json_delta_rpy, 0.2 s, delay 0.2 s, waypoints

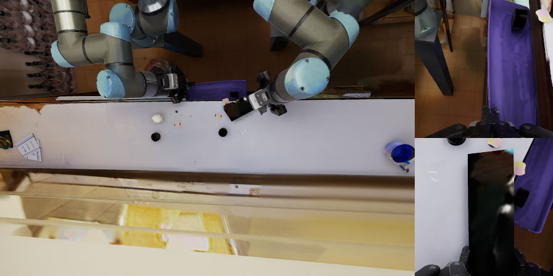R -303 -206 347, -17 27 -95, 91 40 -5, 48. L -256 48 300, -6 -48 -87, -99 -6 10, 3. Camera -248 -193 1177, -22 21 -95, -5 -98 -20

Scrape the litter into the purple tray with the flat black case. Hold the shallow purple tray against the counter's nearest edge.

{"right": {"position": {"x": 20.6, "y": 7.9, "z": 0.1}, "rotation": {"roll": -0.1, "pitch": 0.0, "yaw": 0.1}, "grip": 0.09}, "left": {"position": {"x": -1.0, "y": 0.2, "z": -0.3}, "rotation": {"roll": -0.8, "pitch": 0.2, "yaw": -0.2}, "grip": 0.00}}
